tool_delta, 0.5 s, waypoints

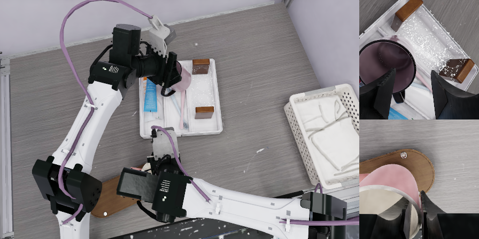R -43 672 44, -6 87 50, 99 0 13, 10. L -29 638 333, 71 57 42, 66 -34 -67, 48. Camera 774, -2 96 28, 100 2 0

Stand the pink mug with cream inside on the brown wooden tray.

R501500501500500500522 L488501521500500500499
